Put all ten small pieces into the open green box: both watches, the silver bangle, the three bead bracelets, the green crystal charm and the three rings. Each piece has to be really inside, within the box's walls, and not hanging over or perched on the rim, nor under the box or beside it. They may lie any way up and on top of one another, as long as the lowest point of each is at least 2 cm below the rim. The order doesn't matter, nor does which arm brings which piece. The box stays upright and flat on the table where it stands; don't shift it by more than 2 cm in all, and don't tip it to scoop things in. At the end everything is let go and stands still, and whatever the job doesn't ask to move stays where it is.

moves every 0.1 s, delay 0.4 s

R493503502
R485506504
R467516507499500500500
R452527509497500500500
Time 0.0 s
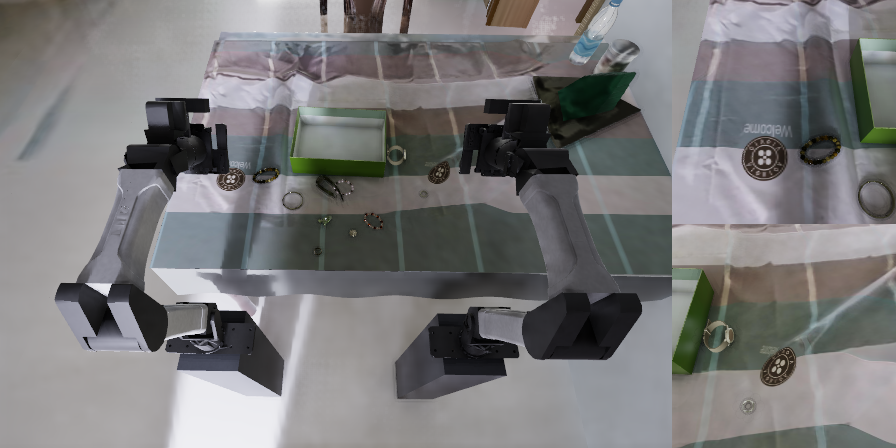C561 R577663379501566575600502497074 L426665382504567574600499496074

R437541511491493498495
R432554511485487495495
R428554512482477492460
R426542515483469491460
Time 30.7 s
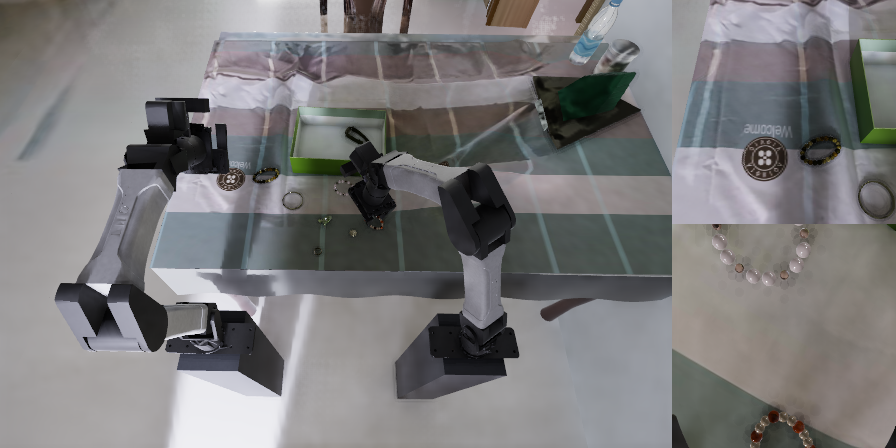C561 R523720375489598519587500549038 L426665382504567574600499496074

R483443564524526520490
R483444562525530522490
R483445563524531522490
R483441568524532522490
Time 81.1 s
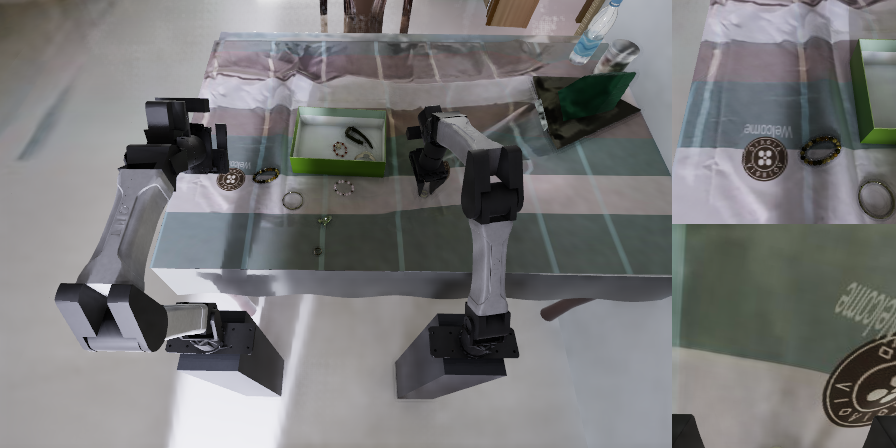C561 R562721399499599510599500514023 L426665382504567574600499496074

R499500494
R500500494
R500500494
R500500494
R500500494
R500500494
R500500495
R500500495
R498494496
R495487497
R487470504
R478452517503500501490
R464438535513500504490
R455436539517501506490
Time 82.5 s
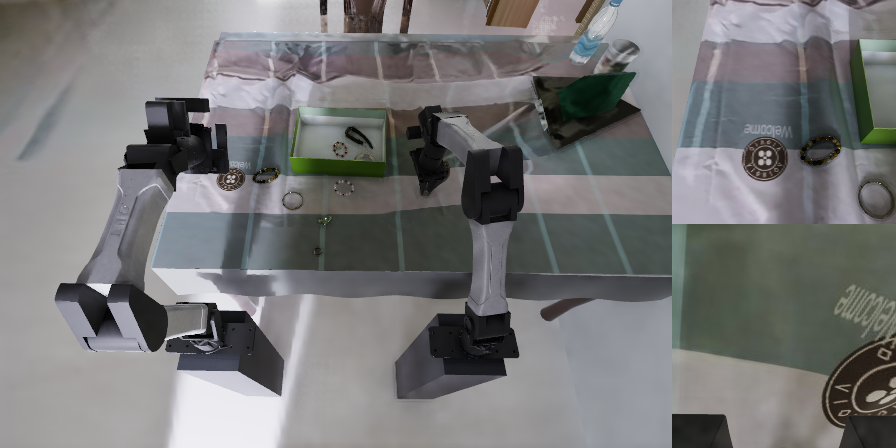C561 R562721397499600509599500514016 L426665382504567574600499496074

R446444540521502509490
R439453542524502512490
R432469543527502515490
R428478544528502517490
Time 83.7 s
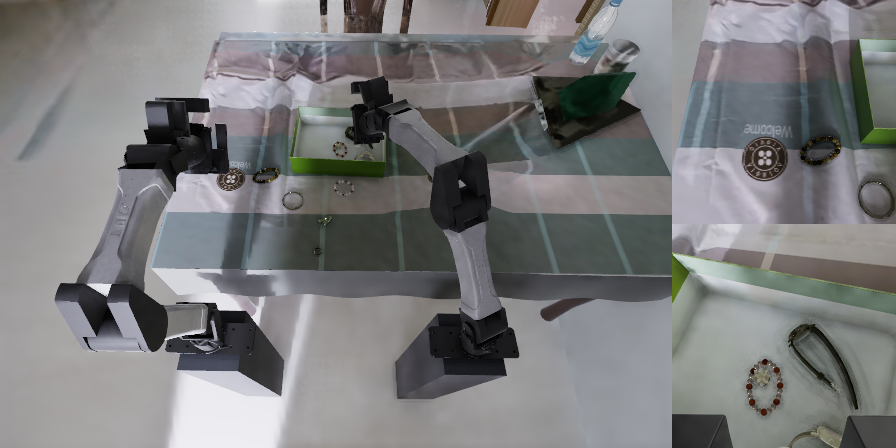C561 R511698430471571564595518524016 L426665382504567574600499496074

R490510521504502502490
R491492519506502503490
R493487514505501503490
R494489511504501502490
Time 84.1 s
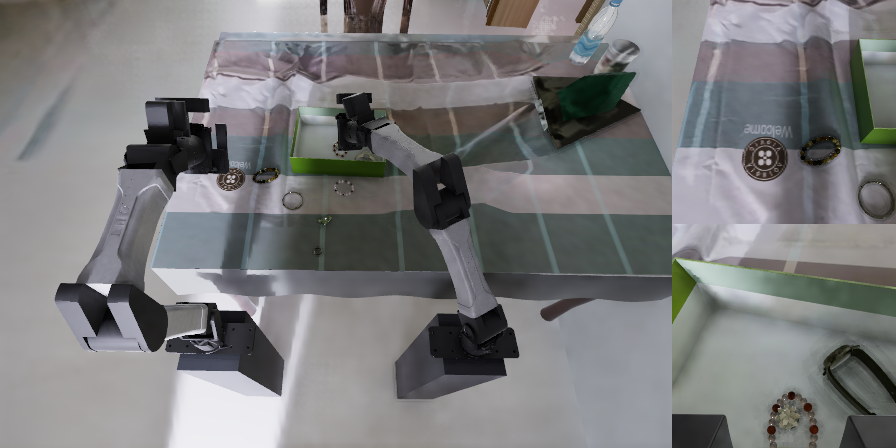C561 R502714436470569566595519523016 L426665382504567574600499496074

R496492509503501502516
R496493507503501502516
R496493507503501501515
R497494507
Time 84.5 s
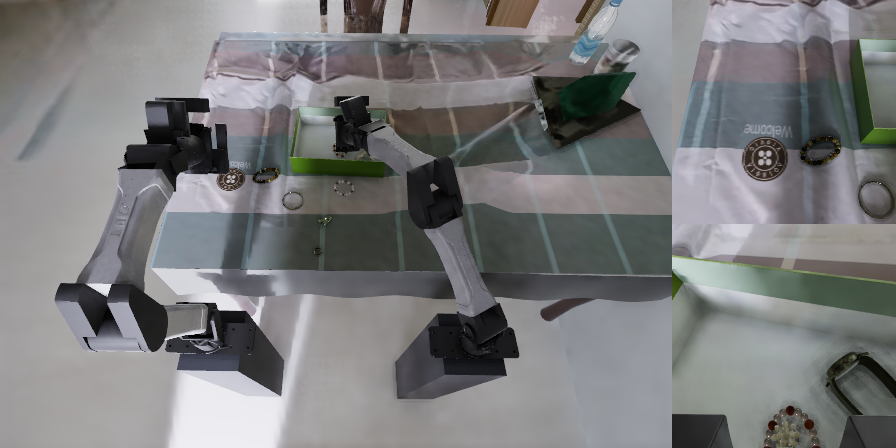C561 R500716439470567567595520523016 L426665382504567574600499496074

R497495506
R498497503
R499498501
hold
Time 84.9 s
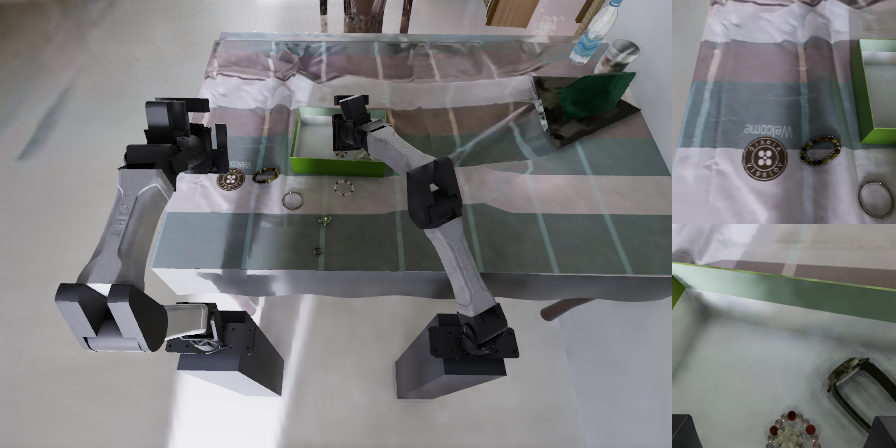C561 R500715440470566568595520523031 L426665382504567574600499496074

hold
hold
hold
R501488499 L502506505
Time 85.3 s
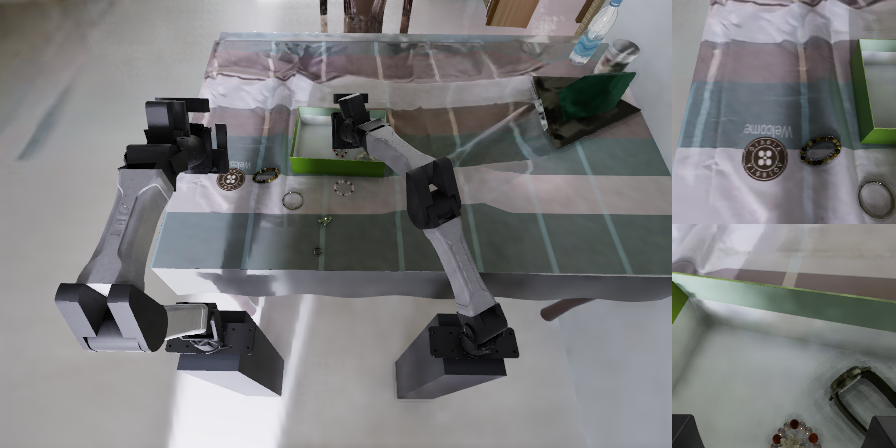C561 R499715441470565569595520522030 L426665382504567574600499496074

R503477497501500501500 L504512511
R514461488 L509528522496508503500
R526445479503500502500 L514546529490516506500
R543434467503501501500 L518552530483529511500
R554425463505501500500 L520543528481539513500
R566430461504503497500 L520524530485546513500
R570443459503504495500 L520512533489550512500
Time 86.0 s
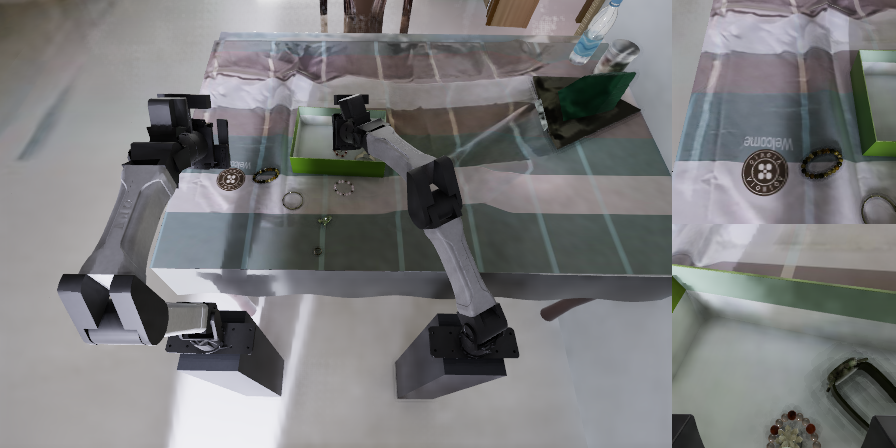C561 R501715438471568568596519522030 L426668387504566575600500494074

R570456454500504492500 L520512534489552512500
R569465450498504490500 L520517535488552512500
R570466450498504489500 L520525536490549511500
R571463451500504489500 L519530535492545509500
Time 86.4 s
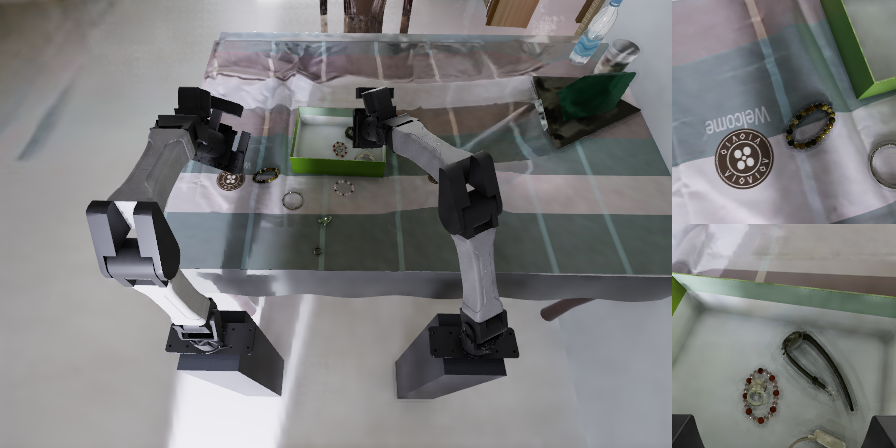C561 R517697426475567570597518518030 L429684394517585549592505460074

R571462452501503490500 L518532531496533506500
R569462452501503491500 L517532529500522503500
R561468456500501493500 L514523521501513501500
R553473459500499494500 L511515516501508500500
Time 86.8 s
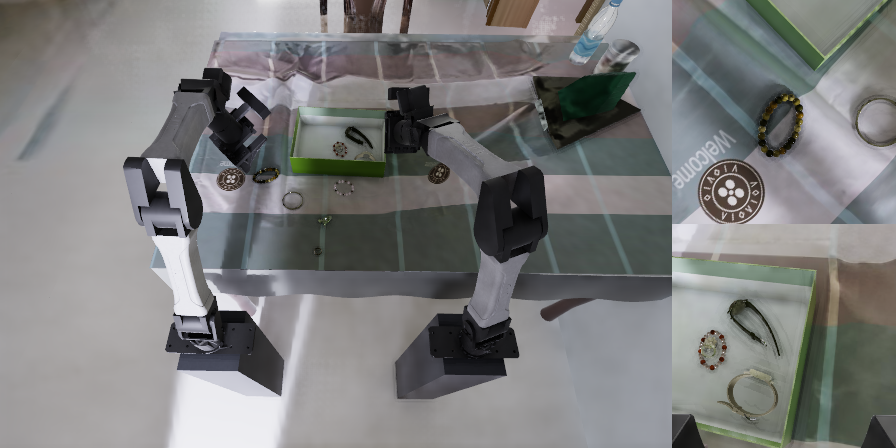C561 R537687411484572567599511512030 L433691403524595520562501422074

R541480466500497496500 L508507511502505500500
R532486469499496498500 L507504507502503499500
R521491475499495499500 L507503505
R514494479499495499500 L507503504
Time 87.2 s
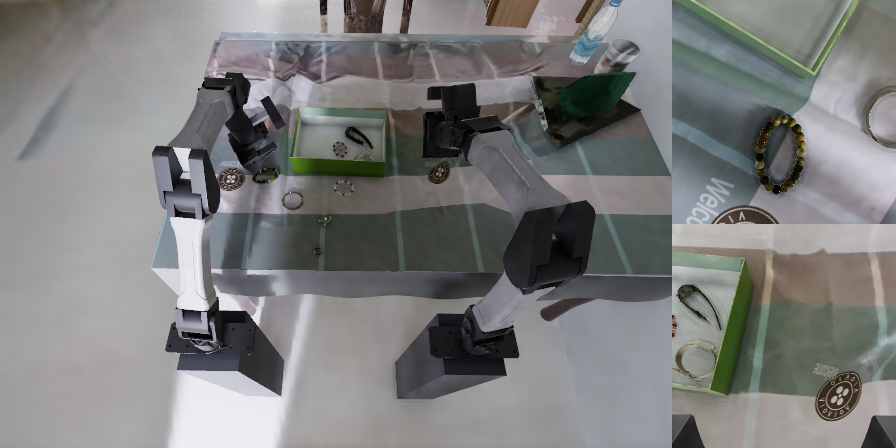C561 R559676398495573568600503505030 L437701411523597510543499410074

R507497483500495500500 L506503502
R504498485500496500500 L507503502
R502498487500497500500 L506503502
R502498488 L505503502
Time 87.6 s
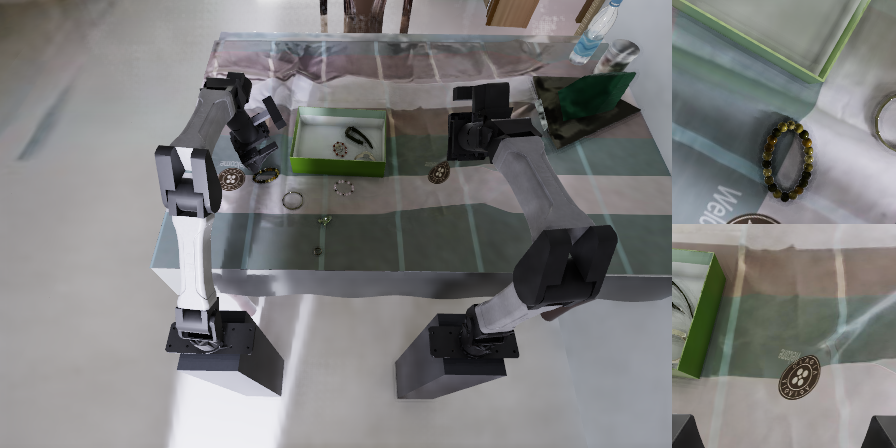C561 R569671392497574567600500504030 L437702412523597511542500409074

R502498488 L502503501
R502498488 L500501502
R502497491
R502498494 L500498502
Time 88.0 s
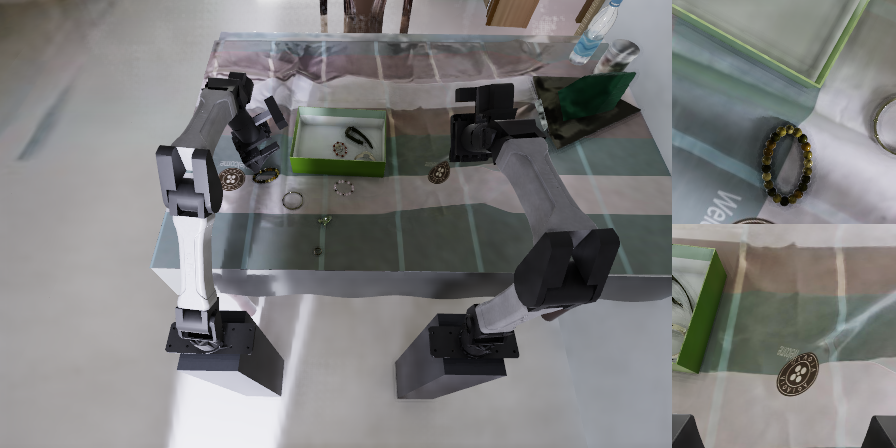C561 R570671391496574567600500505030 L438702412524596511541501409074

R501501497
R500502498
hold
hold
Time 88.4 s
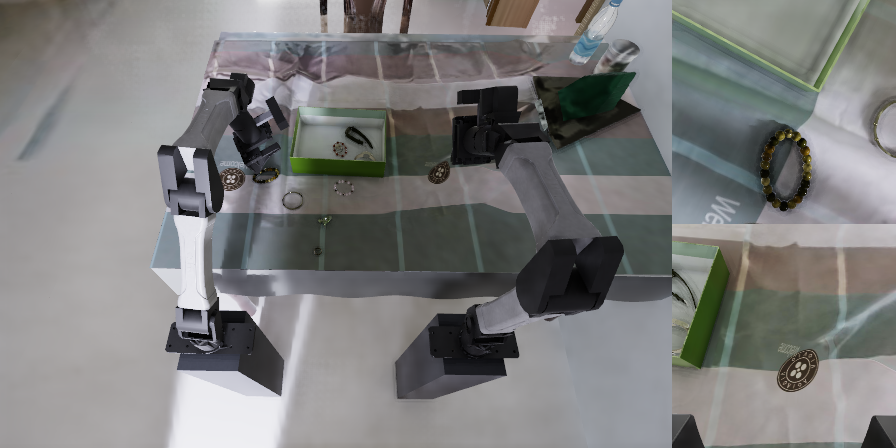C561 R570670389495574567600500507030 L439703413525596511540500408074

hold
L500506497498500501500
L501512494497500501500
L505525495496500501500
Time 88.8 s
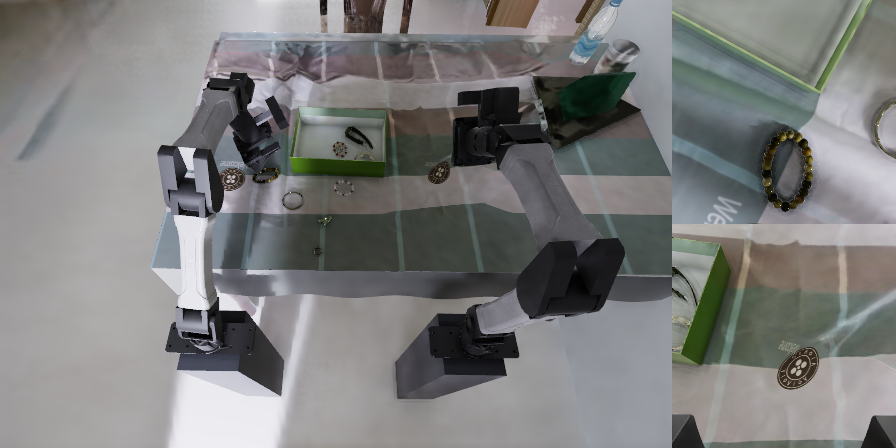C561 R570670388495574567600500508030 L439703413525596511540501408074

L508536496496500501500
L509542494495500501500
L508543492494499501500
L506535493495499501500
L504528494497498501500
L503521493497498501500
